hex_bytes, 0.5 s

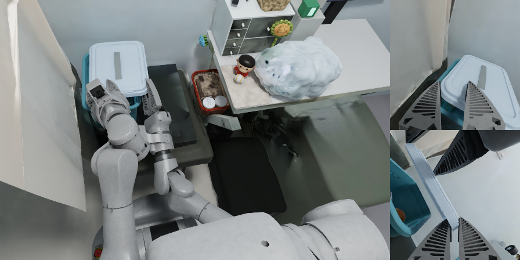R -58 769 561, -27 -22 94, 48 -88 -7, 16. L -205 758 518, -40 52 76, 80 -22 57, 62. Camera 982, 12 88 46, 99 -14 0

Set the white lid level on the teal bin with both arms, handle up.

8717C1802800800800FAB83178B81F8167EC7FA7EB
